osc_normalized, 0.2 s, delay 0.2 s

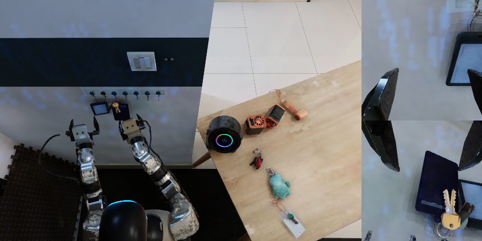R 436 34 211, 96 25 -10, -25 97 -1, 69. L 447 216 228, 100 9 5, 9 -99 -12, 80. Camera -56 -124 1121, 45 -5 -89, -13 -99 -1

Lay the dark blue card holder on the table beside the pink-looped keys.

[0.001, -0.003, 0.002, 0.000, 0.000, 0.000, -0.77, 0.000, 0.000, 0.000, 0.000, 0.000, 0.000, -1.00]
